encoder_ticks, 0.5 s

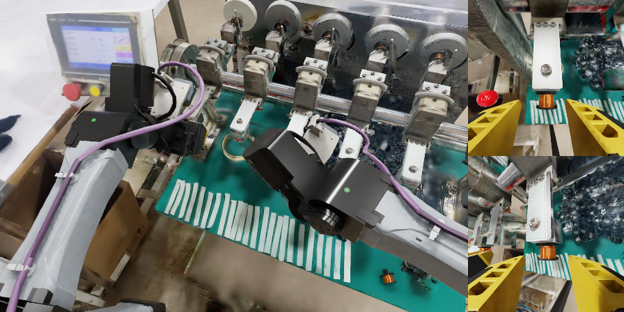R joints 62 113 110 -48 30 74, 311 98 229, 69 24 -68, -18 -85 -49, 57. L joints 3 78 74 -48 9 11, 359 303 227, 61 -13 -78, -20 -98 1, 58. Camera -1 81 754, 50 18 -85, 19 -98 -9
2751,3335,3296,1498,2386,2888,57,2082,2935,2893,1496,2156,2174,58

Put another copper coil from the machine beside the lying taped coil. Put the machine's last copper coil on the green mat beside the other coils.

2747,3329,3283,1510,2390,2879,14,2074,2932,2893,1491,2153,2170,15
